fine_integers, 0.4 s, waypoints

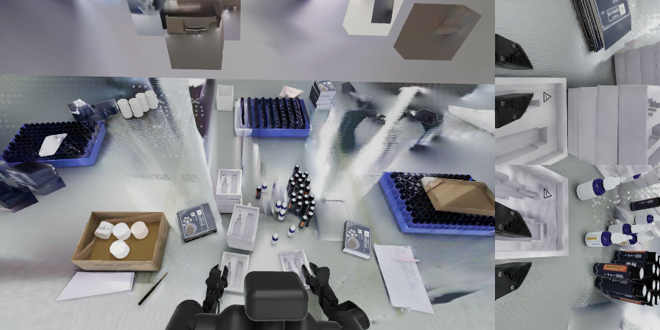R 352 -249 46, 79 19 -58, 24 -97 0, 32. L 307 185 49, 82 -6 -57, -8 -100 0, 32. Camera -62 73 1296, 64 2 -77, 7 -100 3
35211,-24936,4638,-26791,-3242,-13855,3167,30702,18486,4885,27535,-1060,14377,3175

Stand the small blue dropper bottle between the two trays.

35213,-24774,4680,-26762,-3236,-13883,3376,30546,18522,4928,27602,-1075,14264,3384
